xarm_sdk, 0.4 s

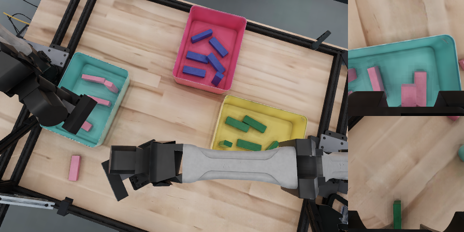R -149 51 49, -20 28 -94, 72 69 5, 45. L -85 322 58, -9 -30 -95, -98 21 3, 20. Camera -119 1 710, 16 5 -99, 31 -95 0
right.set_servo_cartesian([-149.2, 50.8, 49.0, 177.2, -19.8, 134.5])
right.set_gripper_position(521)
left.set_servo_cartesian([-84.7, 321.6, 57.8, 178.2, -18.1, -101.6])
left.set_gripper_position(234)

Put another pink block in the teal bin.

right.set_servo_cartesian([-153.2, 39.1, 22.4, 179.7, -17.4, 135.2])
right.set_gripper_position(522)
left.set_servo_cartesian([-84.2, 321.8, 40.5, 179.5, -16.9, -100.5])
left.set_gripper_position(110)
